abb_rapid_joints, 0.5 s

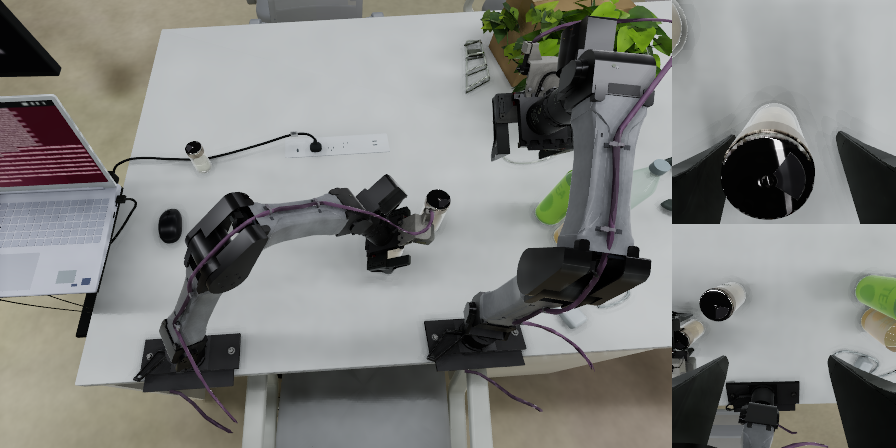R joints -13 86 110 -88 -5 -11, 273 -366 296, 44 -1 -90, -2 -100 1, 87. L joints -61 123 90 -26 24 31, 198 -148 27, -13 -60 -79, -99 16 3, 86. Camera -149 -9 853, 47 -1 -88, -6 -100 -2
T_ROB_R: MoveAbsJ [-13.2,86.0,109.8,-87.7,-4.9,-11.3], vmax, fine, tool0;
T_ROB_R: g_MoveTo 87.0;
T_ROB_L: MoveAbsJ [-61.0,123.5,89.7,-25.8,23.8,31.3], vmax, fine, tool0;
T_ROB_L: g_MoveTo 86.3;

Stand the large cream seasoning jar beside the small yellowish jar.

T_ROB_R: MoveAbsJ [-21.6,83.1,103.9,-85.2,-9.8,-19.5], vmax, fine, tool0;
T_ROB_L: MoveAbsJ [-58.9,114.3,93.1,-36.0,23.4,30.6], vmax, fine, tool0;
T_ROB_L: g_MoveTo 87.0;
